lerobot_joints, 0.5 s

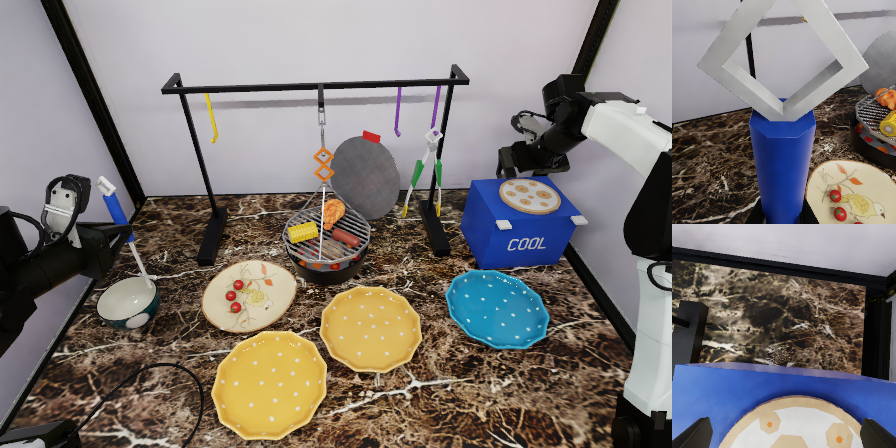R joints -1 122 119 -53 -4 -9, 546 -408 190, 55 5 -83, 13 -99 2, 89. L joints 10 45 32 -2 30 8, 309 366 250, 90 -35 -24, -36 -93 0, 18. Camera -173 13 659, 76 -1 -65, -2 -100 -2
{"right_j1.pos": -1.1, "right_j2.pos": 122.1, "right_j3.pos": 119.0, "right_j4.pos": -53.0, "right_j5.pos": -4.2, "right_j6.pos": -8.7, "right_grip.pos": 97, "left_j1.pos": 10.2, "left_j2.pos": 45.2, "left_j3.pos": 31.5, "left_j4.pos": -1.7, "left_j5.pos": 29.7, "left_j6.pos": 8.1, "left_grip.pos": 19}

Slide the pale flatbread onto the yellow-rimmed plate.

{"right_j1.pos": -2.4, "right_j2.pos": 126.6, "right_j3.pos": 124.9, "right_j4.pos": -54.4, "right_j5.pos": -4.0, "right_j6.pos": -5.4, "right_grip.pos": 98, "left_j1.pos": 10.2, "left_j2.pos": 45.2, "left_j3.pos": 31.5, "left_j4.pos": -1.7, "left_j5.pos": 29.7, "left_j6.pos": 8.1, "left_grip.pos": 11}
